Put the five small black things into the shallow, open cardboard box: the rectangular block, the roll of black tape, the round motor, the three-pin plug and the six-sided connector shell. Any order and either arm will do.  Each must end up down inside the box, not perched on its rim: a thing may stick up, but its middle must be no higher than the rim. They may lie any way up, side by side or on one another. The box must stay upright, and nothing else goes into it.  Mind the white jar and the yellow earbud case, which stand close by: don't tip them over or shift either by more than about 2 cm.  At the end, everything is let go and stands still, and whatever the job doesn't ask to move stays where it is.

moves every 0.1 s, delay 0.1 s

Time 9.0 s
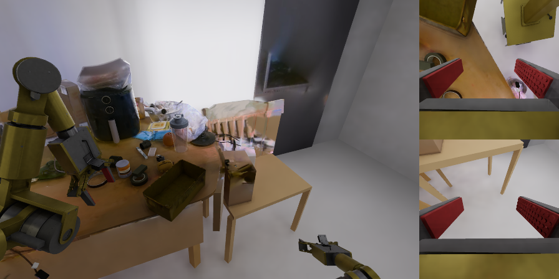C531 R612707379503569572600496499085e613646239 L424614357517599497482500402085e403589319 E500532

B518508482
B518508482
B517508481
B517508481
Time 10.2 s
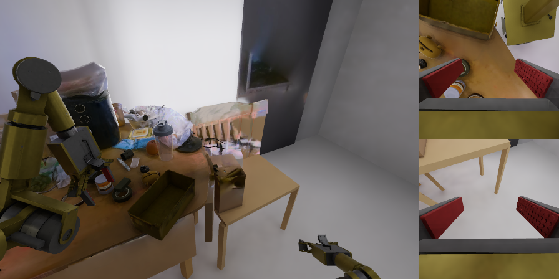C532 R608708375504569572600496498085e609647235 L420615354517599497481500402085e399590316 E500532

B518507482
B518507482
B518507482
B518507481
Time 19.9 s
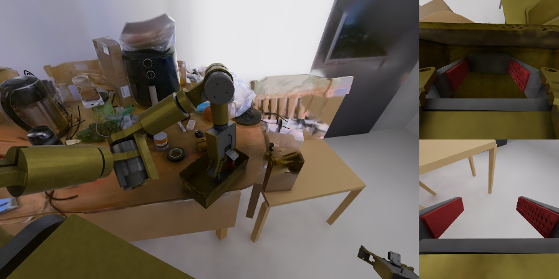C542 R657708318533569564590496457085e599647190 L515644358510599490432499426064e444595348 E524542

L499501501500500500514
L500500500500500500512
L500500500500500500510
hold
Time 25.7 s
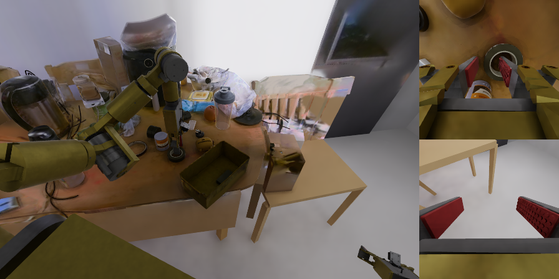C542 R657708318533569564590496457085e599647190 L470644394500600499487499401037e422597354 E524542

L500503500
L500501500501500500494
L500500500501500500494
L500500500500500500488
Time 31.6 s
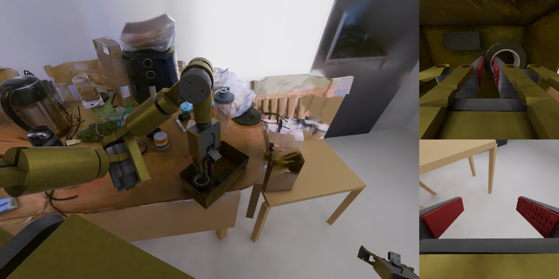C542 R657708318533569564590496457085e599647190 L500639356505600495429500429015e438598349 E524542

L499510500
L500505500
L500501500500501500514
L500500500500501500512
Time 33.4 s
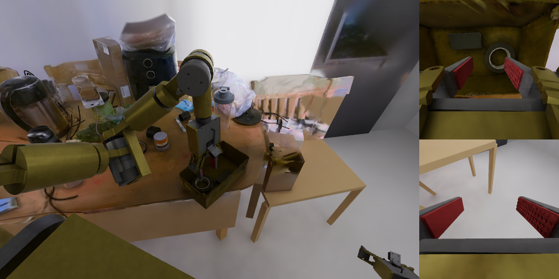C542 R657708318533569564590496457085e599647190 L499634356504600495429499430056e439594351 E524542

L500489500
L500487500
L501489500
L501489500
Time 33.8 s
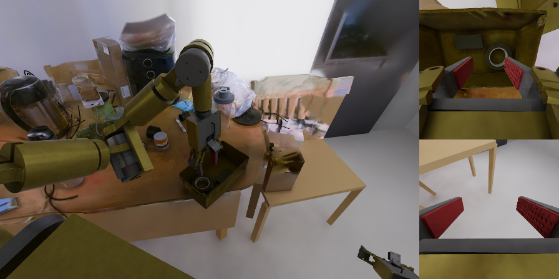C542 R657708318533569564590496457085e599647190 L499629356504600495429500430056e440591352 E524542

L500487501
L500489501
L500495500
hold
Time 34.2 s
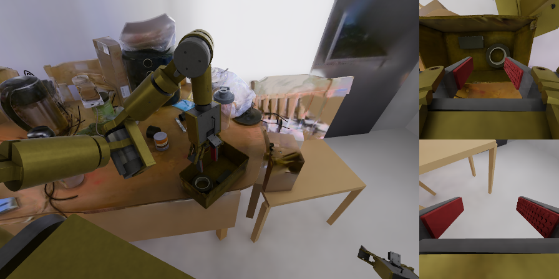C542 R657708318533569564590496457085e599647190 L499625356504600495429500430056e441588352 E524542

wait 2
L504499507499496498500e499500501
L511498527498485493500e494501502
L514497555496472487500e488502503
L508497580495462484500e484504504
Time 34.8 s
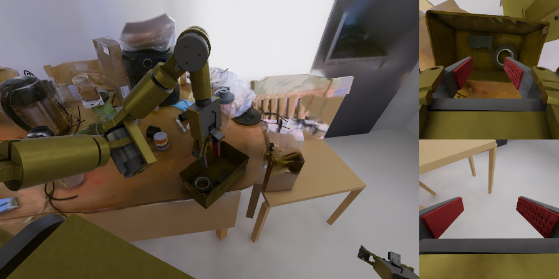C542 R657708318533569564590496457085e599647190 L503624364513599494441503420056e440588352 E524542

L495500596495457484500e482504504
L480506600495458485500e482504503
L468512591495462488500e483504502
L466514570496470491500e487503502
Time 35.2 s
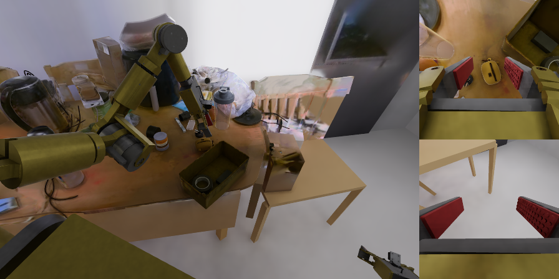C542 R657708318533569564590496457085e599647190 L500625404537593503498504400056e433590354 E524542

L475510541498482495500e492502501
L490505514499494499500e497500500
L498501502
hold
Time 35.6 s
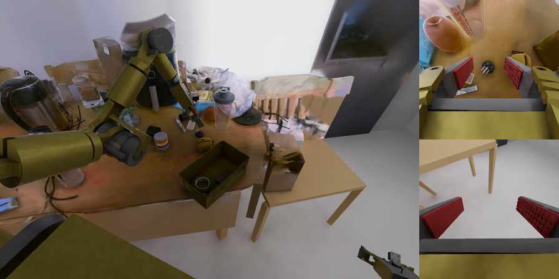C542 R657708318533569564590496457085e599647190 L492629419541591509521500402056e430591354 E524542

hold
hold
L499506501
L499512501
L499510500
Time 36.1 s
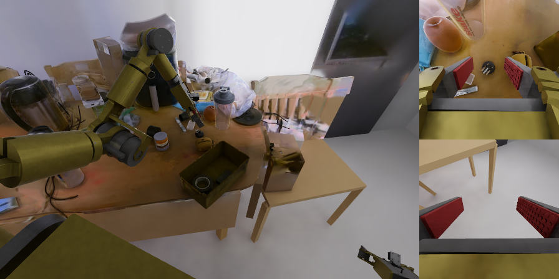C542 R657708318533569564590496457085e599647190 L492630419541591509521500402056e430591354 E524542

L499510500
L499513501
L499510500
L499510500
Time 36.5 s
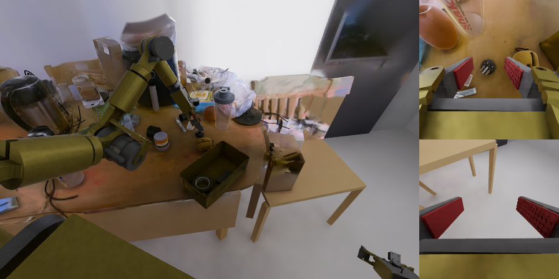C542 R657708318533569564590496457085e599647190 L492635419541591509521500402056e429594353 E524542

L499512501
L499510500
L499510500
L500513500500499499500
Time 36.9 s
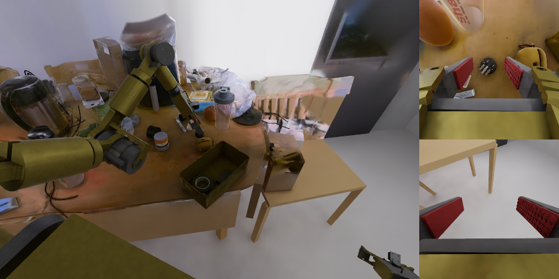C542 R657708318533569564590496457085e599647190 L492639419541591509521500402056e428596352 E524542

L500510500
L500510499
L500512500
L499509500
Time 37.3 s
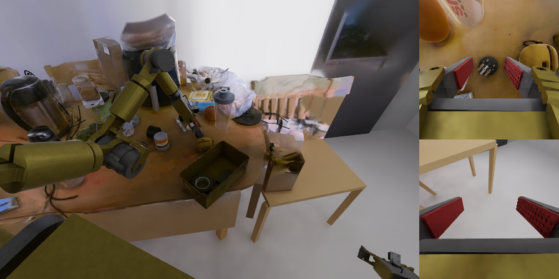C542 R657708318533569564590496457085e599647190 L492643419542590509522500402056e428599351 E524542

L499504500
L500502500500500500494
L500501500500500500494
L500500500500500500488
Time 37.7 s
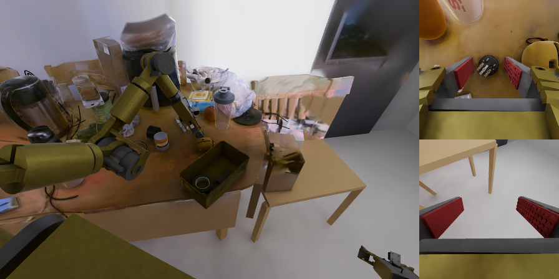C542 R657708318533569564590496457085e599647190 L492645419542590509522500402052e427600351 E524542

L500500500500500500488
L500500500500500500488
L500500500500500500490
L500500500500500500494
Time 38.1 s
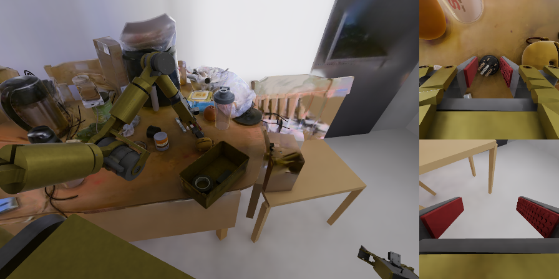C542 R657708318533569564590496457085e599647190 L492645419542590509522500402039e427600351 E524542

L500500500500500500494
L500494500500500500494
L500488500500500500504
L500488500
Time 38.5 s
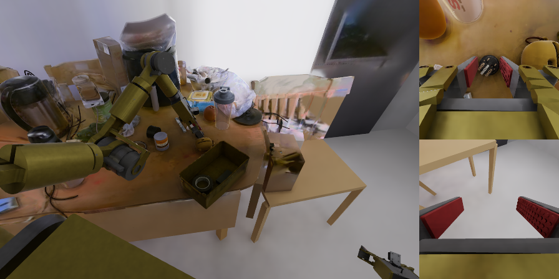C542 R657708318533569564590496457085e599647190 L492644419542590509521500402039e428600351 E524542

L500488500
L500486500
L501487501
L501488501
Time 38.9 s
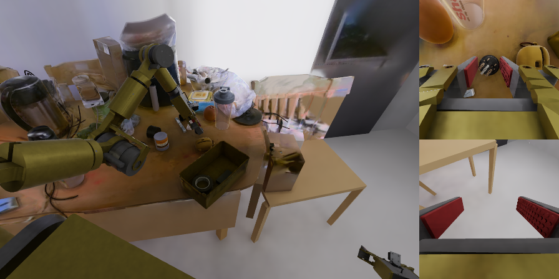C542 R657708318533569564590496457085e599647190 L491639419541591509522500402039e428597352 E524542

L500487500
L500488500
L500488500
L500486501
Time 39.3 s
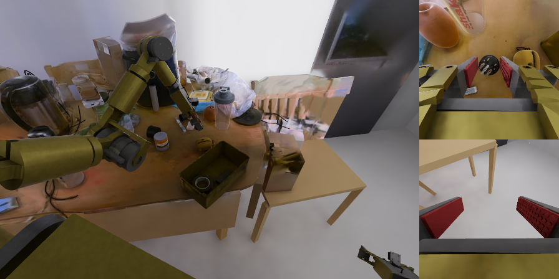C542 R657708318533569564590496457085e599647190 L491633419541591509522500402039e429594353 E524542

L500488501
L500494500
hold
hold
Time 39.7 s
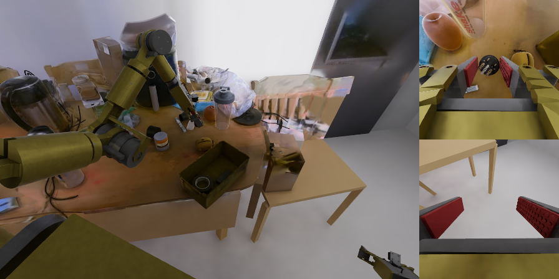C542 R657708318533569564590496457085e599647190 L491630420541591509522500402039e429592354 E524542

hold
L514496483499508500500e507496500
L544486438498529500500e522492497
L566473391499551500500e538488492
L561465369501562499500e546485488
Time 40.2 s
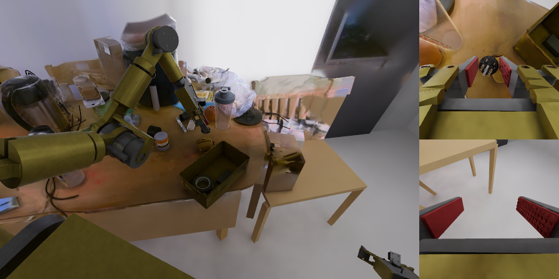C542 R657708318533569564590496457085e599647190 L503626401542591494491498400033e435590353 E524542

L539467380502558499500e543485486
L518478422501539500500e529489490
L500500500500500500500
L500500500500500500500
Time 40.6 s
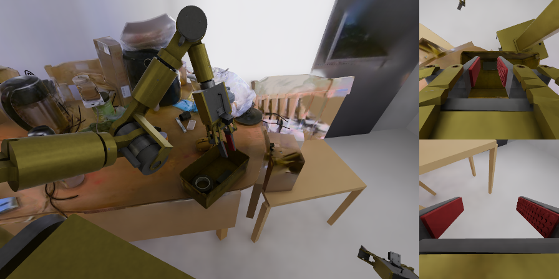C542 R657708317533569564590496457085e599647190 L516615362531591471433500426031e449585348 E524542

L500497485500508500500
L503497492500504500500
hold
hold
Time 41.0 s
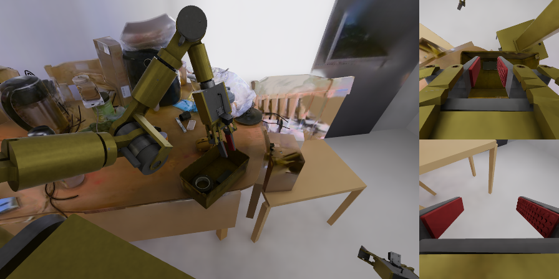C542 R657708318533569564590496457085e599647190 L516615360530591470430499428031e449585348 E524542

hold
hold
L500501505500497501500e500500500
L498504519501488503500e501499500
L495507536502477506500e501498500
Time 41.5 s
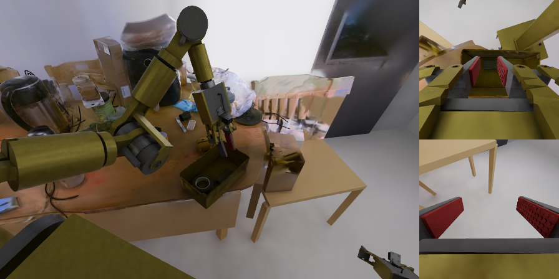C542 R657708318533569564590496457085e599647190 L516616363530591472434498425031e449585348 E524542

L490509548503469509500e501495500
L483510554503465510500e502494500
L478509554503465509500e502494500
L477507548504468508500e502495500
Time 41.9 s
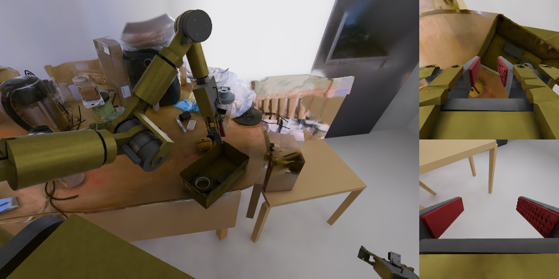C542 R657708318533569564590496457085e599647190 L510620384527596490476496403031e450583349 E524542

L479505537503475506500e501496500
L487503522502486504500e501497500
L495501508501495502500e500498500
hold
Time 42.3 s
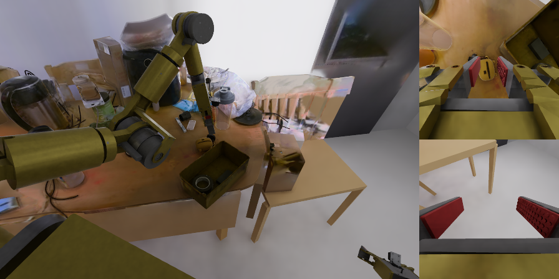C542 R657708318533569564590496457085e599647190 L504622397521598501507500400031e450582349 E524542

hold
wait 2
L500500501500498500500e500500500
L500502502499494500500e501500499
L500504503499490501500e502500499
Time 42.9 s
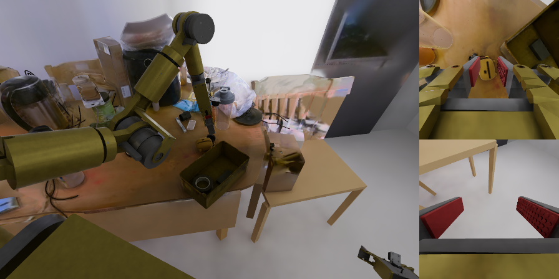C542 R657708318533569564590496457085e599647190 L503622398520598502510500400031e450581349 E524542

L501504505499485501500e503500498
L501506507499481501500e505500497
L501507508499478502500e505500497
L501508508499476502500e506500497
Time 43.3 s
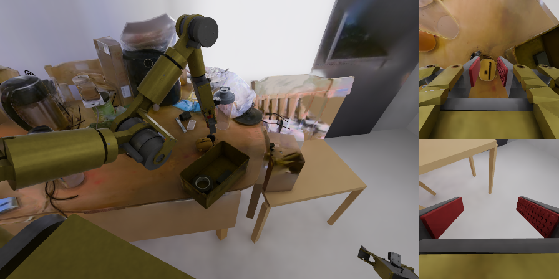C542 R657708318533569564590496457085e599647190 L504623400519598505530499405031e451582348 E524542

L500508509499475502500e506501496
L500508509499473501500e507501496
L500508509500473501500e506502495
L500508509501473501500e506502495
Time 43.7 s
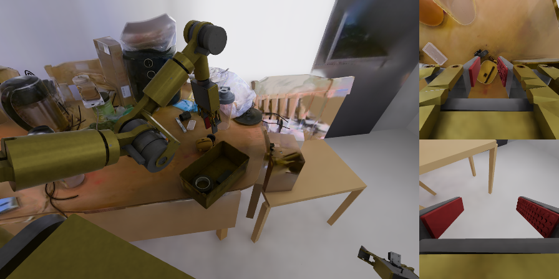C542 R657708318533569564590496457085e599647190 L504627404513599510568499427031e454582346 E524542

L500508508501474500500e506502496
L500507507501476500500e506501496
L499506507501479500500e505500496
L500505506502482500500e505500497
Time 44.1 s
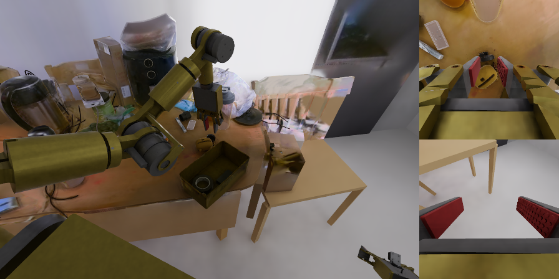C542 R657708318533569564590496457085e599647190 L504630408508599515589499454031e456582344 E524542

L500504505502485500500e504500497
L499503504501489500500e503499498
L500501502500493500500e502499499
Le501499500
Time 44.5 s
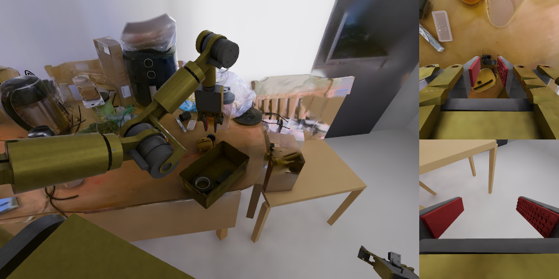C542 R657708318533569564590496457085e599647190 L503632410504598519597500475031e458583343 E524542

hold
hold
hold
hold
L500500500500500500527
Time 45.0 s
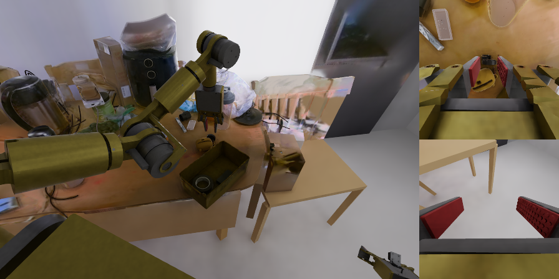C542 R657708318533569564590496457085e599647190 L503632410504598518597500478031e458582343 E524542

L500500500500500500527
L500500500500500500519
hold
hold
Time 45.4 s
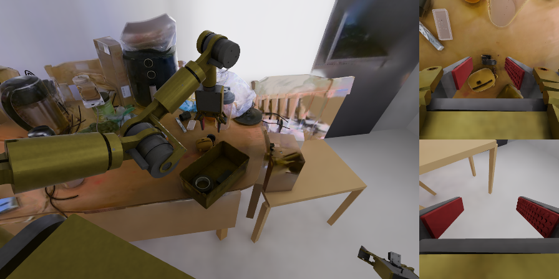C542 R657708318533569564590496457085e599647190 L503632410504598518597500478058e458582343 E524542

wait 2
L500506500
L501512500
L501514499
L500513499e487511506
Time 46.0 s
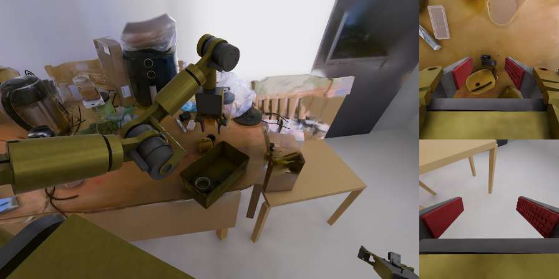C542 R657708318533569564590496457085e599647190 L504635410504598518597500478058e458584343 E524542

L500514500501501500500e484511508
L497514502
L499514500
L499514500
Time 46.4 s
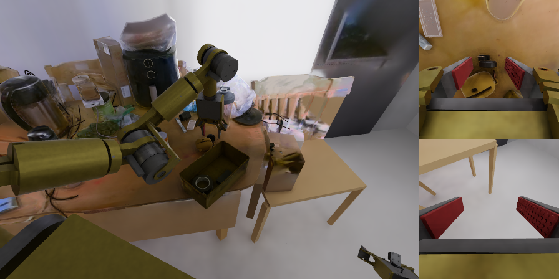C542 R657708318533569564590496457085e599647190 L504640410504598519597500477058e454588345 E524542

L500511500e489505506
L500506499e488501508
L497503501
L499502501500500500494
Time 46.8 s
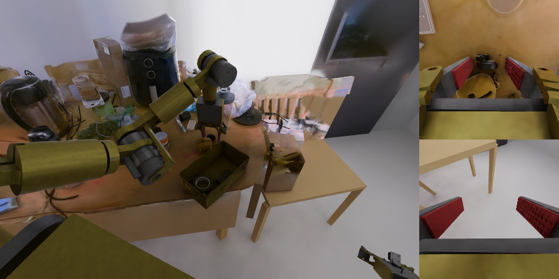C542 R657708318533569564590496457085e599647190 L504644410504598519597500477057e451590346 E524542

L500501500500500500494
L500500500500500500488
L500500500500500500488
L500500500500500500488
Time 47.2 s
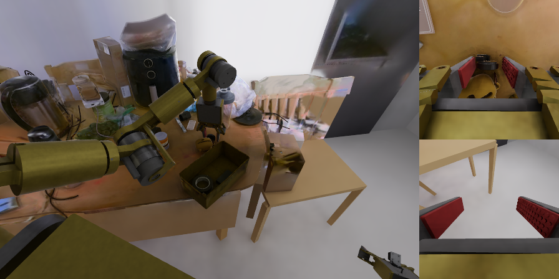C542 R657708318533569564590496457085e599647190 L504644410504598519597500477048e451590346 E524542

L500500500500500500489
L500500500500500500490
L500500500500500500494
L500500500500500500494
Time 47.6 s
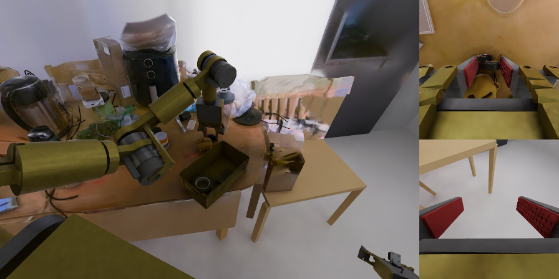C542 R657708318533569564590496457085e599647190 L504644410504598519597500477039e451590346 E524542

L500494500500500500494
L500488500500500500504
L500489500
L500488500e494489508
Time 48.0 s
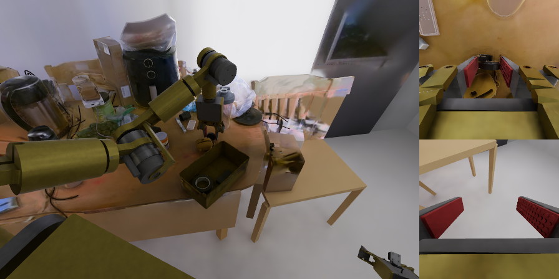C542 R657708318533569564590496457085e599647190 L504642410504598519597501477039e451589346 E524542

L500487500e493487509
L498489502
L500489501
L500486500
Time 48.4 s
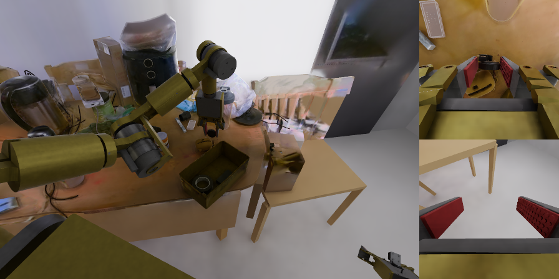C542 R657708318533569564590496457085e599647190 L504637410504598519597500477039e449584349 E524542

L500488500
L500489500
L500487500e495487506
L501489500e495488506
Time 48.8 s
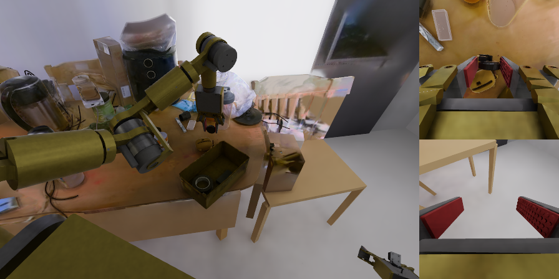C542 R657708318533569564590496457085e599647190 L504632409504598519597500477039e450581350 E524542

L498488502
L499487501
L500489501
L500495500
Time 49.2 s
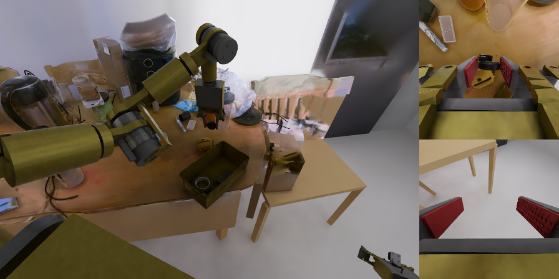C542 R657708318533569564590496457085e599647190 L504627410504598519597501477039e449577351 E524542

hold
hold
hold
L505498493499499500500e502499499
L516493473497497499500e509499495
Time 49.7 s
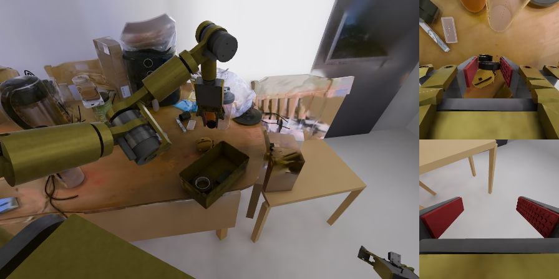C542 R657708318533569564590496457085e599647190 L504626409504598519597501478039e450576351 E524542

L525487452496495499500e516500491
L529484438496493500500e520500488
L525484436497494501500e521499487
L518486445498496501500e518499488
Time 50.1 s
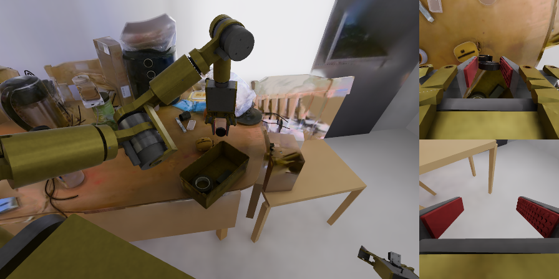C542 R657708318533569564590496457085e599647190 L513620388503599514599499488039e455575347 E524542

L511491465499497501500e512499492
L504497487e505499496
L501500498
hold
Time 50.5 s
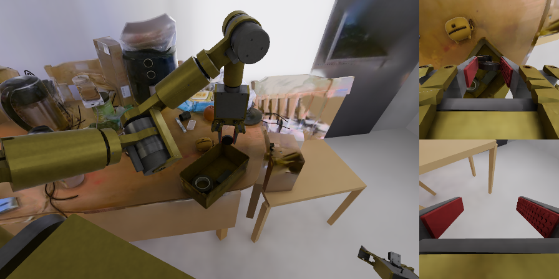C542 R657708318533569564590496457085e599647190 L516617376501599512600500491039e460575344 E524542

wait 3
L499505498
L498511497
L498510497
L497511497e491505506
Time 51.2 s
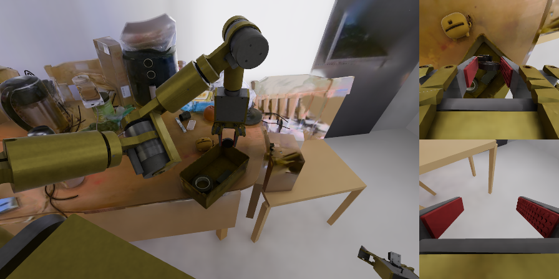C542 R657708318533569564590496457085e599647190 L517620375501599512600500491039e459578344 E524542

L497513497e488505507
L496510499
L497510498
L497512497
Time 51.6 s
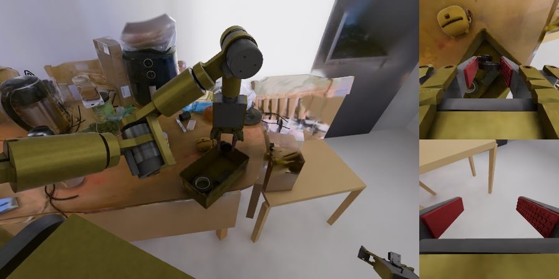C542 R657708318533569564590496457085e599647190 L515624374501599512600500491039e456580346 E524542

L498510498
L498510498e491503505
L497512497e489504506
L496510498
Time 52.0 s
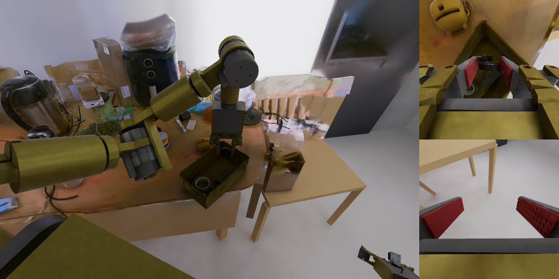C542 R657708318533569564590496457085e599647190 L515629373501599512600500491039e454584347 E524542

L498511498
L498513498
L498510498
L499511499e493502504
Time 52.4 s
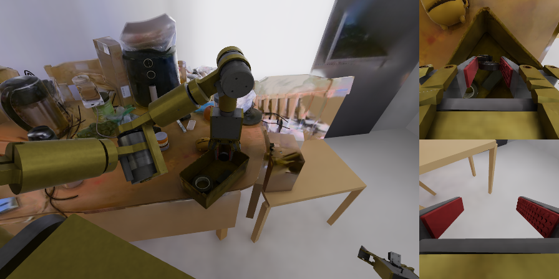C542 R657708318533569564590496457085e599647190 L514633372501599512600500491039e451587347 E524542

L499513499e492502504
L498510500
L499510500
L500513500
